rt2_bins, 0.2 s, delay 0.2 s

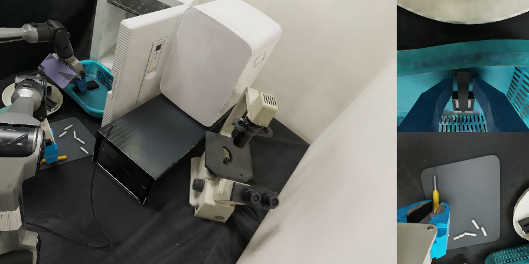R 259 -34 23, 13 -4 -99, 40 92 1, 18. L 551 206 21, 33 -4 -94, 10 100 -1, 27. Camera -108 -560 879, 71 23 -67, 57 -75 35

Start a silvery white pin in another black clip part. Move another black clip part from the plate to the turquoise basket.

0 136 136 130 141 128 59 225 93 142 136 136 133 108 209
